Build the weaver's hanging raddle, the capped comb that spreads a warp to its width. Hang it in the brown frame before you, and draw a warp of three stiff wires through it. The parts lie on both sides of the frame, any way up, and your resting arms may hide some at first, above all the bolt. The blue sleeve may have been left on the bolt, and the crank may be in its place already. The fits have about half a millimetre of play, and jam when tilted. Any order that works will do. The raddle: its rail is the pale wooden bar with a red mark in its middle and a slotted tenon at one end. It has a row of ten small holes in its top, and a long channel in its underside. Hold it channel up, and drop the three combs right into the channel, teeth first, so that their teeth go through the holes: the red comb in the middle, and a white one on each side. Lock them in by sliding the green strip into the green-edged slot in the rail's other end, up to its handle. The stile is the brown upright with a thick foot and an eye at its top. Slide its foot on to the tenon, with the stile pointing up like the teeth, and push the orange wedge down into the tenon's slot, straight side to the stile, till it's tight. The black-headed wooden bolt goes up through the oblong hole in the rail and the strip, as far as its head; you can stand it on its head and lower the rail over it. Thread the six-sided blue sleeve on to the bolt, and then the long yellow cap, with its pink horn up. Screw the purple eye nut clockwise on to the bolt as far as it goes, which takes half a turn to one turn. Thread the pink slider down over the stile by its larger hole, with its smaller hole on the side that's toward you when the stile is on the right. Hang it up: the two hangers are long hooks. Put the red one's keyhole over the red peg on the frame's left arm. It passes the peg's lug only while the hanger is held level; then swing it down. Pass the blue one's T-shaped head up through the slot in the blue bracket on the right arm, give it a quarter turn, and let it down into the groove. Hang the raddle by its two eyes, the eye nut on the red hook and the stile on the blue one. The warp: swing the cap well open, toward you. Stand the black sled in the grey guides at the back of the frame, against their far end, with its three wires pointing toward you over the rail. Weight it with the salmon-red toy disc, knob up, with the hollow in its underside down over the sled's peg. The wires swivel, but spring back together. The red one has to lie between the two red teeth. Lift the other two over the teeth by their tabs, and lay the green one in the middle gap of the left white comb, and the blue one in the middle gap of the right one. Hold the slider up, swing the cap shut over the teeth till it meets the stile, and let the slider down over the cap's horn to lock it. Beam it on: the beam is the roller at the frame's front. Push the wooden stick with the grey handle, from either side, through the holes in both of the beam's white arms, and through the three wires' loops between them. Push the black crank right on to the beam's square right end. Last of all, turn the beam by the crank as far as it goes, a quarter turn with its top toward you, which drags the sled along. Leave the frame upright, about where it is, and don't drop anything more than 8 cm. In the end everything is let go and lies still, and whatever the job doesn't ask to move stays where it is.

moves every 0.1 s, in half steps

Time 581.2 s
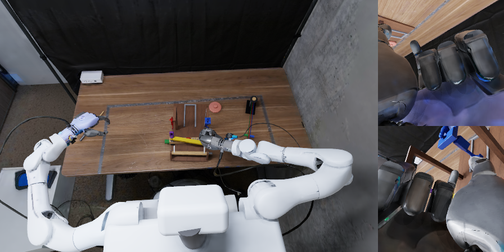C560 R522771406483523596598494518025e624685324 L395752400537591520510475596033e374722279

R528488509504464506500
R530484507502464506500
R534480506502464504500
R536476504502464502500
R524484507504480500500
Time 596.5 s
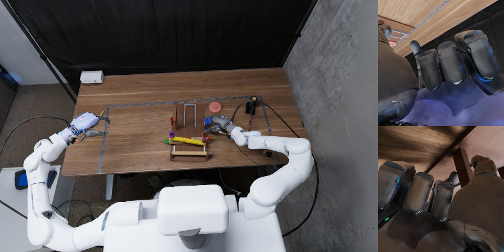C560 R524810433449586501498500400032e608710347 L395752400537591520510475596034e374722279

R496502502500498500491
R498498504
hold
hold
hold
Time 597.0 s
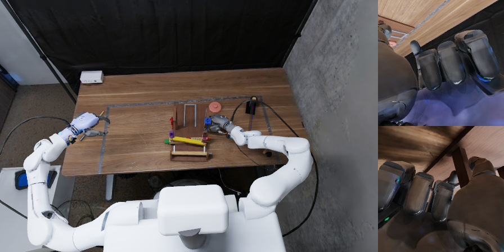C560 R523810433449586501499500400025e607710347 L395752400537591520510475596034e374722279

R502500500500500498476
R502500500500500498476
R502500502500502500486
R502500500500502500486
R502500502500500500486
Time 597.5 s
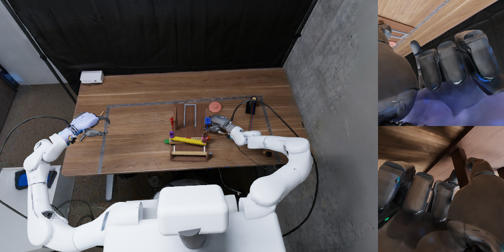C560 R523810433450586501499500400017e607710347 L395752400537591520510475596034e374722279

hold
hold
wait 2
R498500504
R494500508
R490500510500498500490
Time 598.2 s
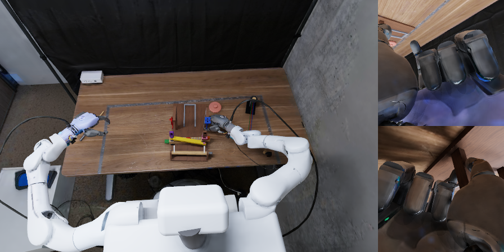C560 R523810434449586500499500400017e607710348 L395752400537591520510475596034e374722279

R488500509
R488500507500496500490
R486500507
R486500507
R486500507500496500490
